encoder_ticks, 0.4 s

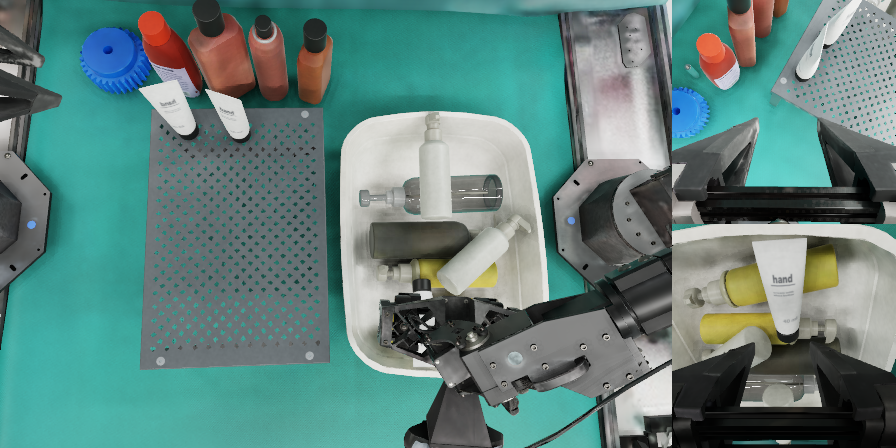R joints 27 6 18 -8 75 -56, -129 -158 122, 19 -6 -98, 6 100 -5, 45. L joints 25 -51 40 -4 60 -8, 87 252 283, 22 -60 -77, -86 -50 14, 46. Camera -127 -8 691, 18 -5 -98, 0 -100 5
2360,2117,2249,1956,2898,1410,45,2329,1472,2508,2006,2734,1960,46

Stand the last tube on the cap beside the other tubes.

2375,2136,2258,1942,2880,1386,45,2311,1446,2537,2025,2700,1998,47
